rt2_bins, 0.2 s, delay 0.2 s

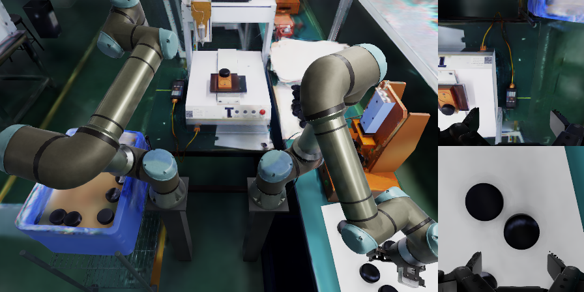R -295 -556 85, 11 -5 -99, 36 93 -1, 82. L 377 271 436, 47 1 -88, 0 100 2, 88. Camera -562 -6 998, 64 0 -76, 1 -100 1

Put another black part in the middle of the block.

0 128 128 128 128 130 128 17 128 128 128 128 128 128 0
